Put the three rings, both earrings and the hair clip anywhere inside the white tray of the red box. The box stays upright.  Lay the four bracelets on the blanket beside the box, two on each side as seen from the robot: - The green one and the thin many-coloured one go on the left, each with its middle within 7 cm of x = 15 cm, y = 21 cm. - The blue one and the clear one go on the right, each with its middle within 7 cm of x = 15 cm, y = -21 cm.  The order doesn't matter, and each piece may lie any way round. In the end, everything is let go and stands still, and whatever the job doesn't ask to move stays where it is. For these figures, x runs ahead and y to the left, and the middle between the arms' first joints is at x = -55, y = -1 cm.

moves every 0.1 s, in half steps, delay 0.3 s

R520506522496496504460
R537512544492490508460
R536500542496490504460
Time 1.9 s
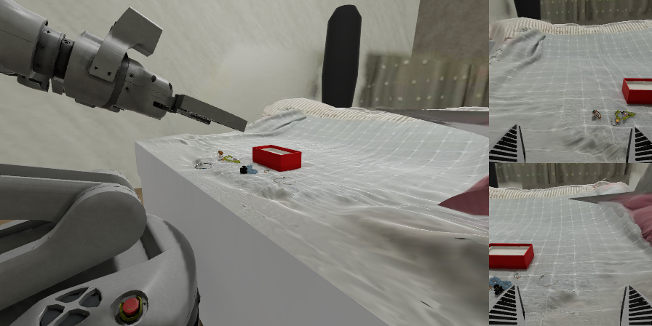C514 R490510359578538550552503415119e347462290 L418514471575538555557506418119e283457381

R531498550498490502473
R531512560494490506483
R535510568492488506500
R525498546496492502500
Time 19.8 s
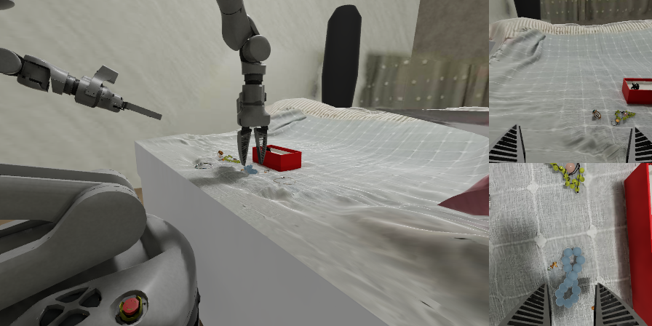C514 R507550441503600500593497537053e477433370 L418514471575538555557506418119e283457381

R502512500
R504508502
R504506502
R502502502500500498495
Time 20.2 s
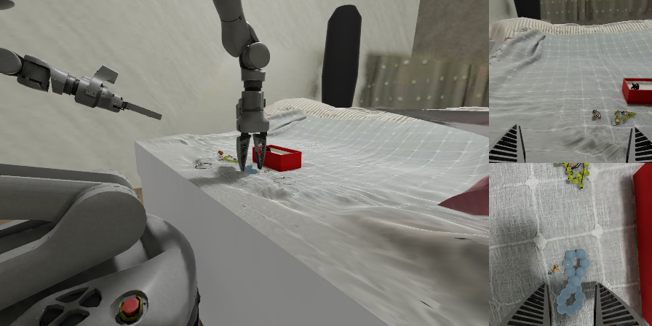C514 R507553441503600500593497537053e477436370 L418514471575538555557506418119e283457381

R502500500500500498495
R502500500500500498492
R502498500500502500492
R502498500500502500492
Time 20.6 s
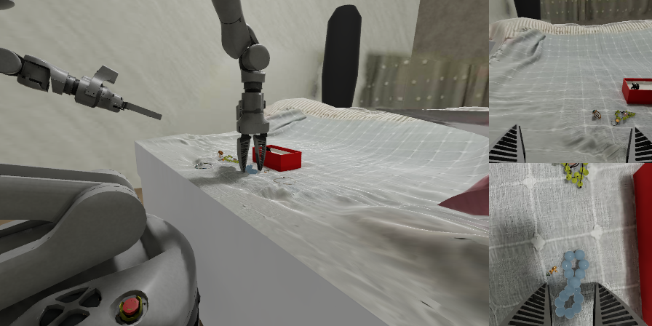C514 R507554441504600500593497538048e476437370 L418514471575538555557506418119e283457381

R500498500500502500492
R498500500500500500492
R498500500500500500492
R500498502500500500492
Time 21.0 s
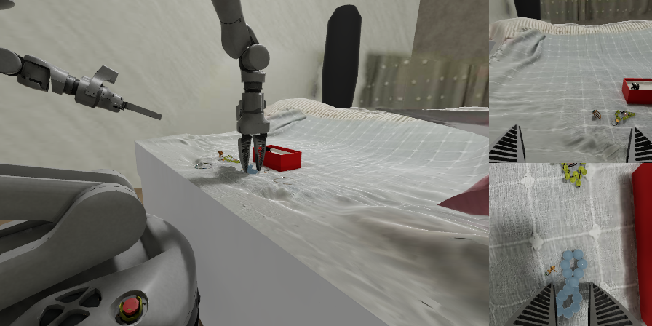C514 R508554441504600500593496537035e476437370 L418514471575538555557506418119e283457381

R500498502500500500492
R500500502500500500495
R498500500500500500495
R498492498500500500506
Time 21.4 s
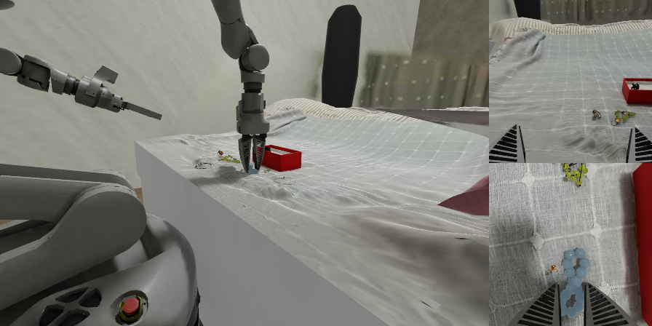C514 R508554441504600500593496537028e476436370 L418514471575538555557506418119e283457381

R500484500
R504466504
R502456504
R504470502
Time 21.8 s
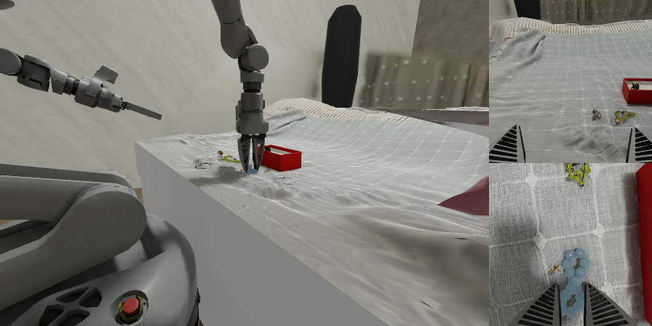C514 R507553440504600499593496537028e477435370 L418514471575538555557506418119e283457381

R502488502
R500496502
R500496502
R500496502
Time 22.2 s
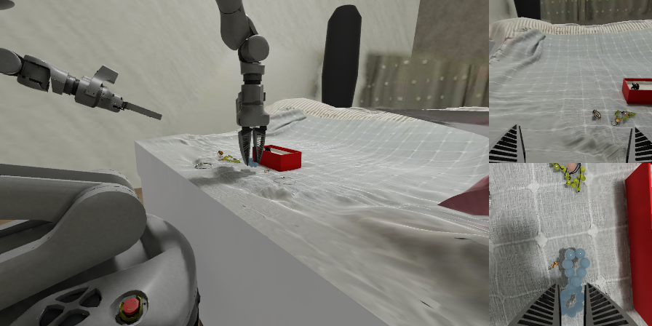C514 R507548441504600500593496537028e478431370 L418514471575538555557506418119e283457381

R500496502
hold
Re500510498
Re500510498
R500508490
R502506496
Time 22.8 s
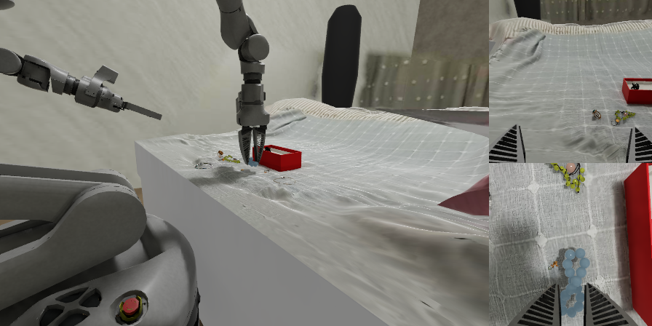C514 R507546442504600501593496537028e478431369 L418514471575538555557506418119e283457381

R500502500
hold
hold
hold
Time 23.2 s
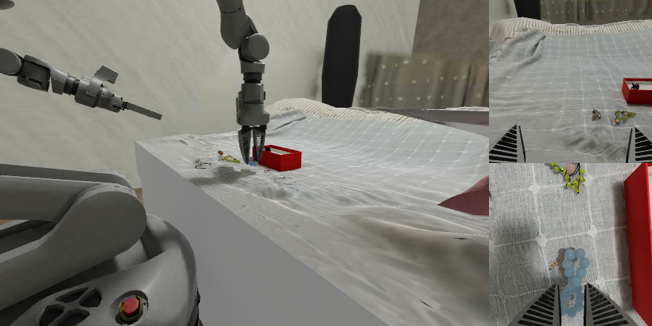C514 R507548441504600500593496537028e478432369 L418514471575538555557506418119e283457381

hold
hold
R522476488500502500500
R544450477502506498500
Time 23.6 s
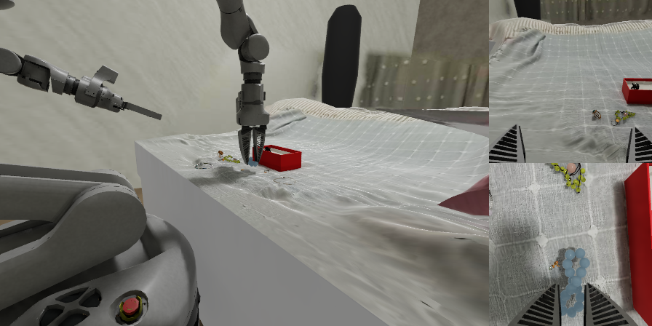C514 R507547441504600500593496537028e478431368 L418514471575538555557506418119e283457381

R564448471504512496500
R570460469506516494500
R568468467506518494500
R544478477504512496500
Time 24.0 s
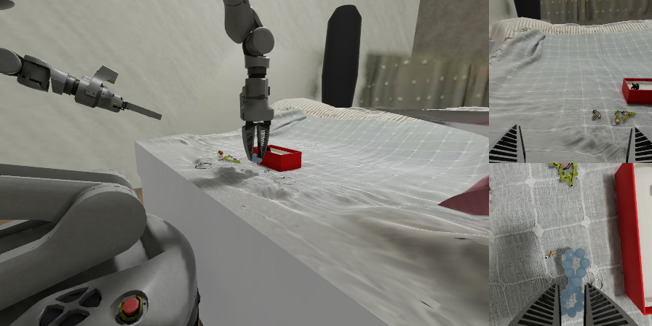C514 R514541437505600500594495534028e481428365 L418514471575538555557506418119e283457381

R544486477504512496500
R556490471504514496500
R568488465506516494500
R548492477504512496500e512508474
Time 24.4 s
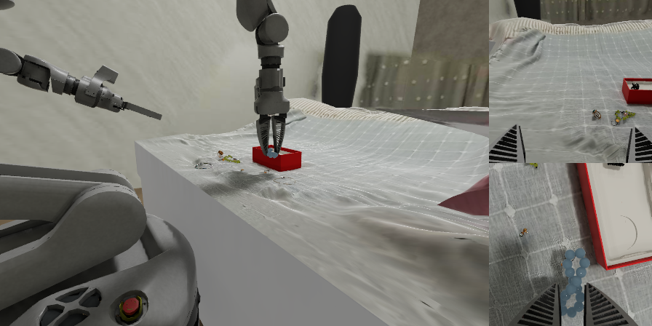C514 R524538431508600503597491525028e485425359 L418514471575538555557506418119e283457381

R544498477504512496500e510516476
R552510467504516496500
R565512457504518496500
R542506474504510498500
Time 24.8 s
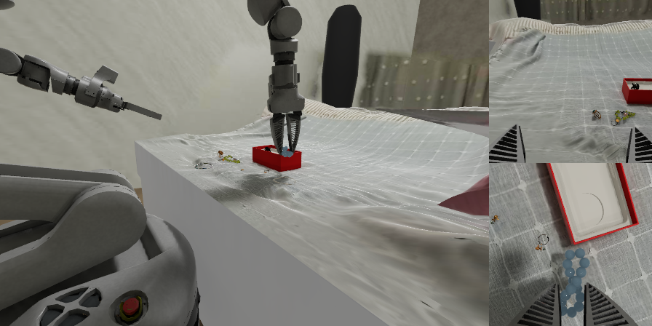C514 R535536426512599506598488515028e487425353 L418514471575538555557506418119e283457381

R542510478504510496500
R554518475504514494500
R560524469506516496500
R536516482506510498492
